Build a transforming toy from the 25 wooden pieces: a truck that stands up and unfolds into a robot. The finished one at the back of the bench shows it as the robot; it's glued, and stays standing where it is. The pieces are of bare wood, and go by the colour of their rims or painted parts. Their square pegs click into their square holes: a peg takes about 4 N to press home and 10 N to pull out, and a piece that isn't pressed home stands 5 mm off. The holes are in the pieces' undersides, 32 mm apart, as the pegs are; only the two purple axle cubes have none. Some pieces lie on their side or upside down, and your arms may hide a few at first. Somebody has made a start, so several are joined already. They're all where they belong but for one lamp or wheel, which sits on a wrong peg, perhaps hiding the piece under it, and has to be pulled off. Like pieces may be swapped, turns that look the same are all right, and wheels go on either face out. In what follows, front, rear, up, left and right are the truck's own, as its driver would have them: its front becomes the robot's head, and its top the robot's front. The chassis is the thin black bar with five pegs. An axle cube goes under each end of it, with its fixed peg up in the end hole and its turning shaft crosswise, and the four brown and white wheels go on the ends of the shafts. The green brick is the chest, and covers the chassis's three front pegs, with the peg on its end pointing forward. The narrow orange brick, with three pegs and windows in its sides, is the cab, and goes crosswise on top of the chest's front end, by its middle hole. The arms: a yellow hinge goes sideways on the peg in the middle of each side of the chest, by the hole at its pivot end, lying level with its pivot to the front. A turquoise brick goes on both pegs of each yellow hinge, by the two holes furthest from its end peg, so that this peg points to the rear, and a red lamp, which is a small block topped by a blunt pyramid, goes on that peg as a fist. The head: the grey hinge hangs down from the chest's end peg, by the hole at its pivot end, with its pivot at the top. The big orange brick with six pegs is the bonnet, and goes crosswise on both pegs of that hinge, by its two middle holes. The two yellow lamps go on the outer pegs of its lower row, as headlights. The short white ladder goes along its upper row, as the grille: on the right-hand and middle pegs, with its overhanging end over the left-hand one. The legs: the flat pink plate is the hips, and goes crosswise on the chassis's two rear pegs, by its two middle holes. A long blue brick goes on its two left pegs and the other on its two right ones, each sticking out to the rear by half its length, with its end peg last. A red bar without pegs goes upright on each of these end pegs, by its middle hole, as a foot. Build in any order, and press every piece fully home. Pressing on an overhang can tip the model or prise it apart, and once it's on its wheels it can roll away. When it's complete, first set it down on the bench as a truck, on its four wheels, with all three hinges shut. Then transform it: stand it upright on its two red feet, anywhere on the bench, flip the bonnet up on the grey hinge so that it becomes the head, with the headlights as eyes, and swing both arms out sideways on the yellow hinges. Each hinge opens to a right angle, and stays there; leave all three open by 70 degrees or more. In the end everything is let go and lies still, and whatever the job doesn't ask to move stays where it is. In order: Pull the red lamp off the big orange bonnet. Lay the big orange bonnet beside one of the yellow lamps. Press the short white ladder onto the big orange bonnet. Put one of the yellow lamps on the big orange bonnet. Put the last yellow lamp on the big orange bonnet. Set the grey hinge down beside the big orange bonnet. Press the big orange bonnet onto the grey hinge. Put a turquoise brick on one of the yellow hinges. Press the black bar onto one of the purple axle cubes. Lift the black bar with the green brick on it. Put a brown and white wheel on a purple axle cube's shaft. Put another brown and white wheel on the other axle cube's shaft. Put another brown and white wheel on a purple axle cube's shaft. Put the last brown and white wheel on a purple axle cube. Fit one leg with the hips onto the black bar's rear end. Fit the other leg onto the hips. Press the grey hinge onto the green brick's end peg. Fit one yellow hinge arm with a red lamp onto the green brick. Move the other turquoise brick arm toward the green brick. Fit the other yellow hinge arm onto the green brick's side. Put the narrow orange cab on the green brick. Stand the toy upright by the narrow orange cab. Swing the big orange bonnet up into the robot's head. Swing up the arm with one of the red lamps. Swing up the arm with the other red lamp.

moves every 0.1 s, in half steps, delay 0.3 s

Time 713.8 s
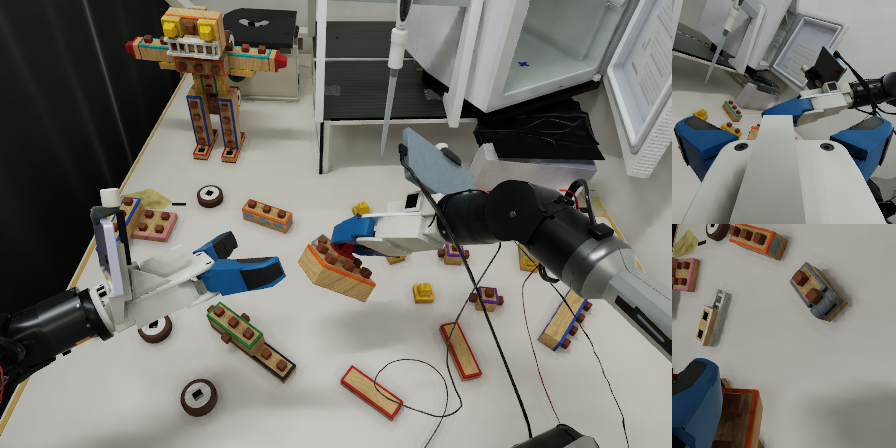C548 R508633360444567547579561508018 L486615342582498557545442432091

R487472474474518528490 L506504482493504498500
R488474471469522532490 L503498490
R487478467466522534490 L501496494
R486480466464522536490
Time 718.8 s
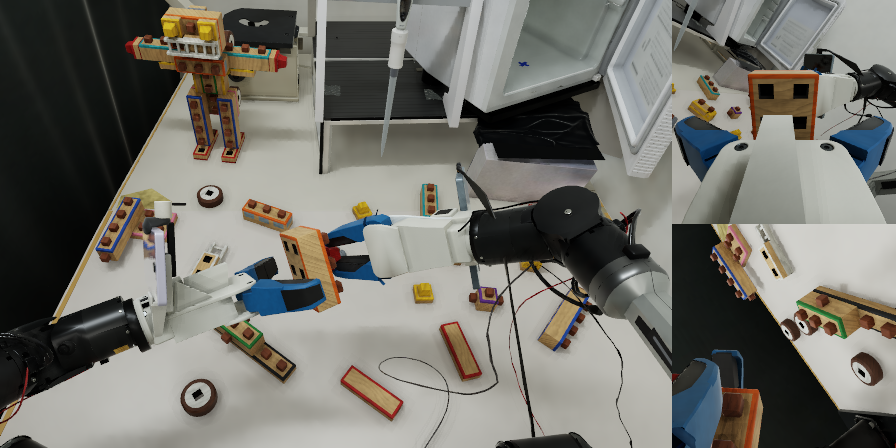C548 R503623347424555533531576443018 L498618337587501550538435435091

L501500494500502500460
L501500494500502500460
L500500497
hold
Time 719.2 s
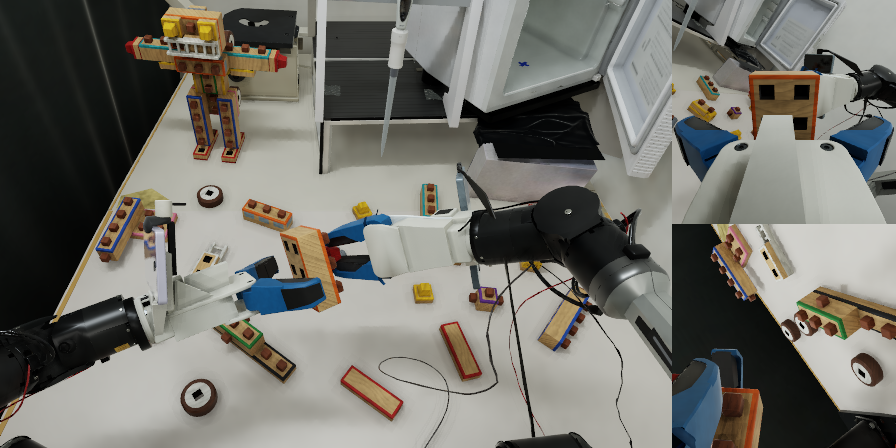C548 R503623347424555533530576443018 L498618337587501549538435434059

hold
hold
hold
hold
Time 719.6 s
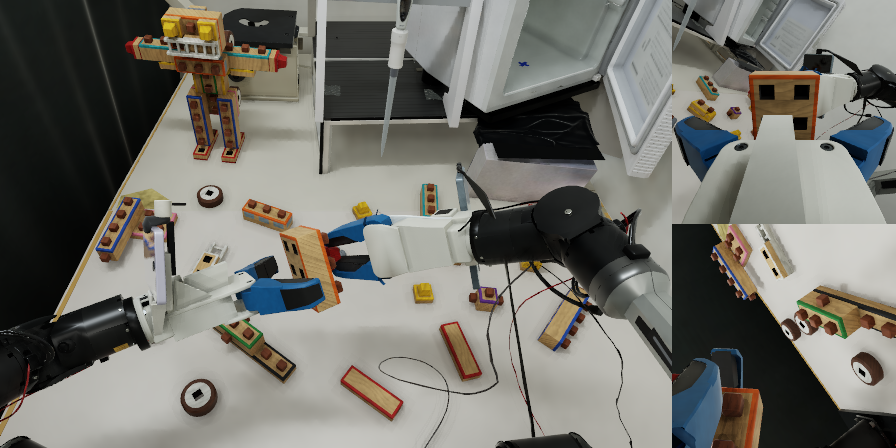C548 R503623347424555533530576443018 L498618337587500549537435434059

L500500500
R517504525505508496490 L498504501
R537510550510518490490 L497506502501498502490
R534508547508516491490 L497506502
R543508558511520489490 L494508502
R553510570514524486490 L492510503
R562510579516528485490 L492512503
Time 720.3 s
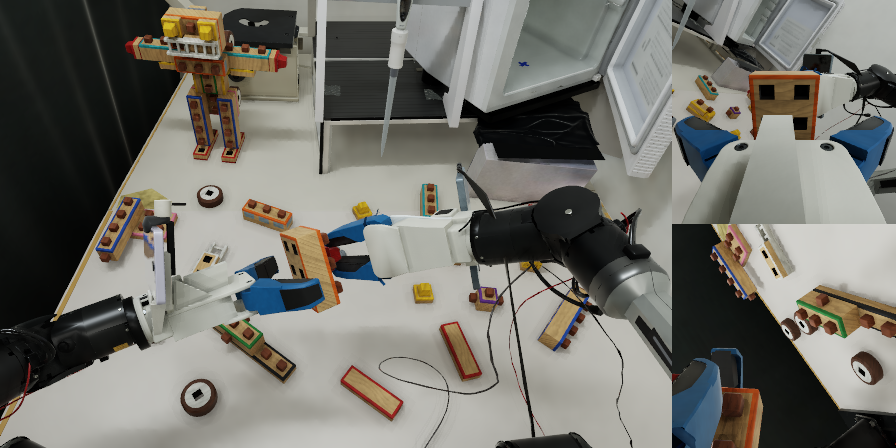C548 R503623347423555533530576443018 L498618337587500549537435434059

R569508588519530485490 L491512502498496504490
R566506588517530486490 L490512503
R565504586517530486490 L490514503498496504490
R550500570515524490490 L492508499
R525498531506510495490 L492500499
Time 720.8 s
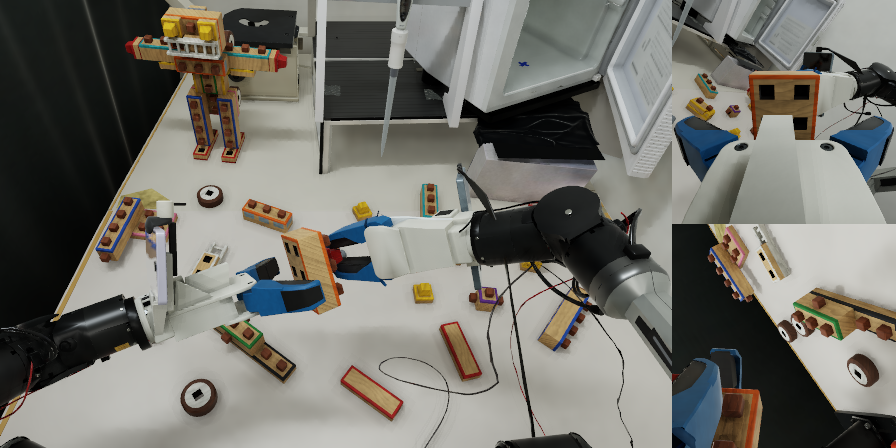C548 R505624348425557535531576443018 L498619337587501549537434434059

R504498499500498500490 L489490499
R492498483497490502490 L489484496
R490498480497488502490 L491484495
R484496477495488504490 L492484496503500495490
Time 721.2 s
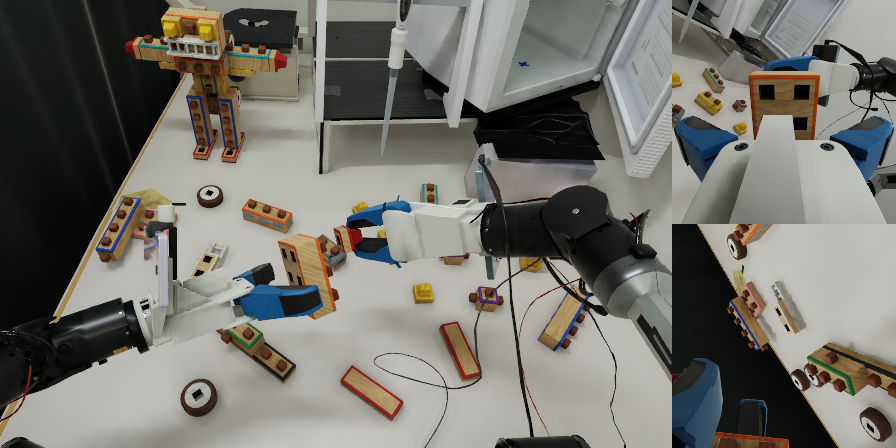C548 R512625357432557546527578444018 L497622337587504549540435435059

R487496480495490504490 L492484496503500495490
R488496481495490504490 L493484495
R489496486495490504490 L495486497
R490498487497492502490 L493486498
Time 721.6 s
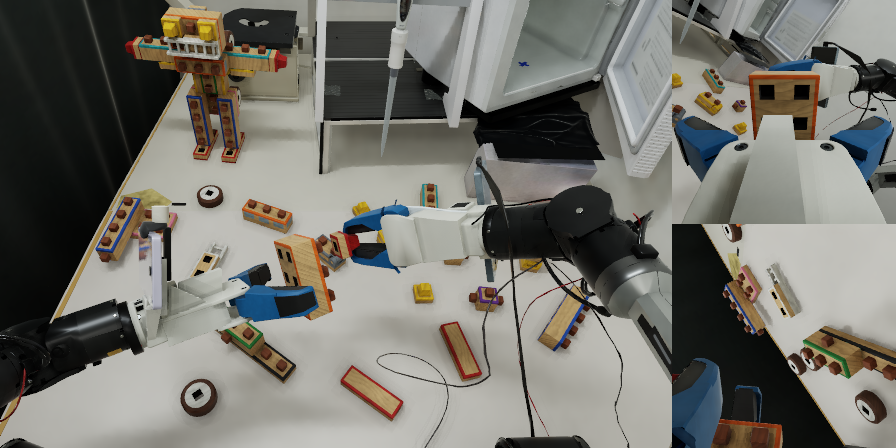C548 R510624354429556542529578444018 L496621336587504549539435435059

R493498491497492502490 L493486498
R493500491497492502490 L493486498
R491500489497492502490 L494486499
R495500494 L494486499
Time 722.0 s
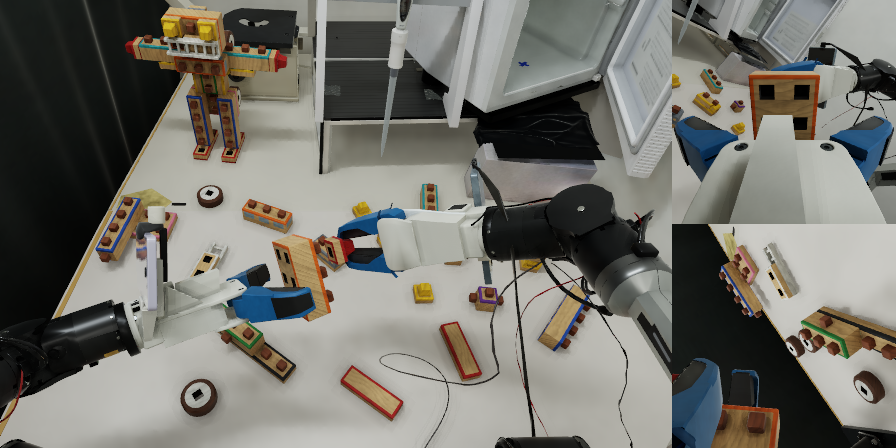C548 R508623350425555537529577444018 L496621336588503548538435435059

L496488501
R501504502 L496488501
R501504504 L497488502
R502504506 L497488502
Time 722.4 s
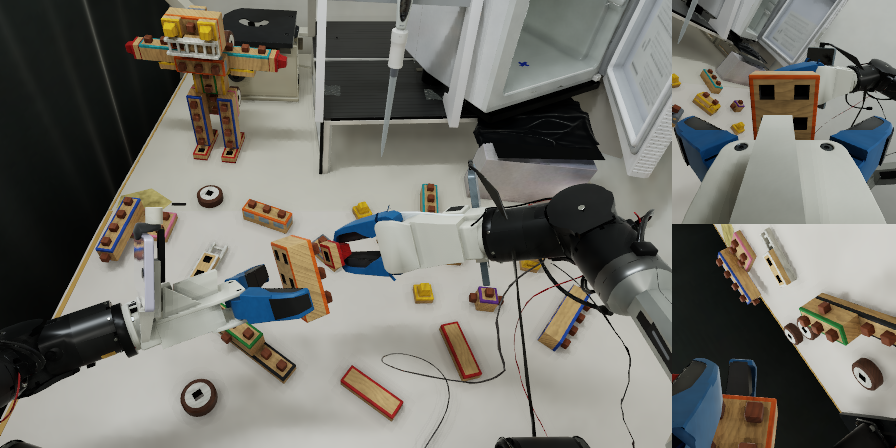C548 R506623348423554534530577444018 L495621335588503548538435435059

R501502504 L497490502
L497492502
L498494504
L498496504
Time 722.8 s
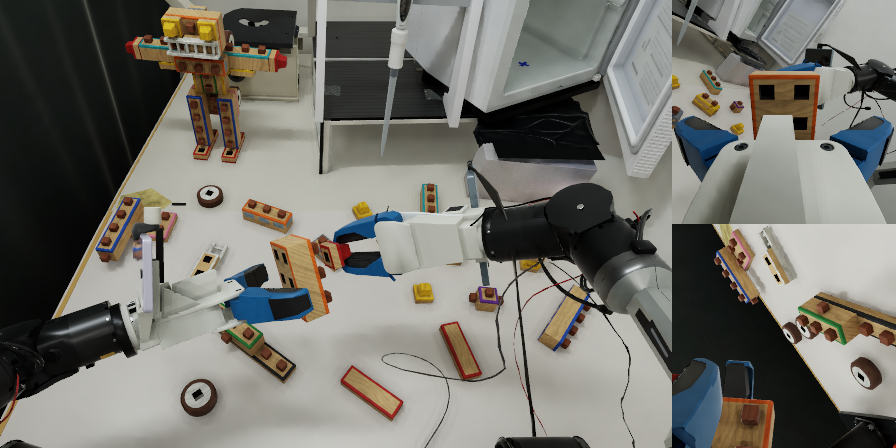C548 R506623349423555533530577444018 L495620335588503548538435434059

hold
hold
hold
hold
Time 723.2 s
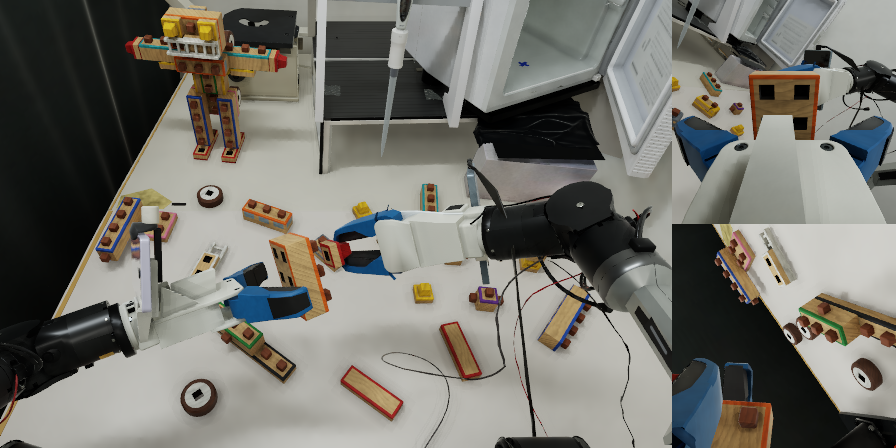C548 R506623349423555533530577444018 L495619335587502549538435434059

R503500530512502496490 L486482518502492496490
R504498560525504493490 L472462535504484492490
R503498556525504493490 L475466533505486493490
R505494565528508493490 L468456538507482492490
R506494569529508492490 L459448542508478491490
R506494572530508489490 L455444546508476491490
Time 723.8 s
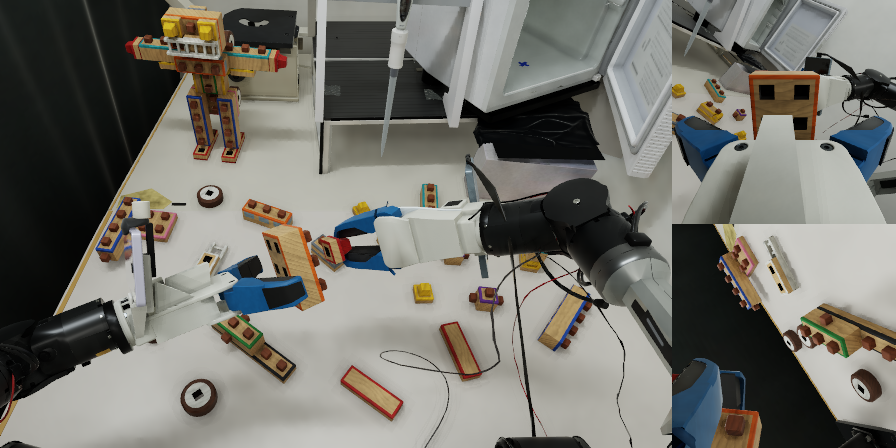C548 R507623352424554536532579448018 L493617338585499553539434436059

R501496576533506487490 L452436546509474488490
R497500574534504486490 L454432541507474487490
R496502569532504485490 L454432539506476485490
R491506566530504484490 L454428531505478483490
